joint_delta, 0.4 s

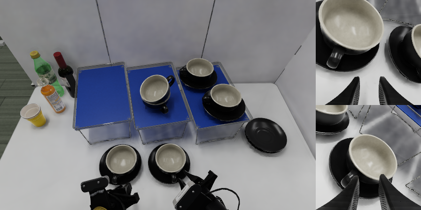R joints 78 94 -14 56 -52 -48, 203 -70 106, 77 44 -47, 63 -63 45, 23. L joints -81 84 -15 -87 -42 3, 175 113 88, 69 -25 -68, 7 -91 41, 22. Camera 1 8 732, 61 0 -79, 0 -100 0

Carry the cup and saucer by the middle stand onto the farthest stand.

R350436515269619353499 L515566462586511288499
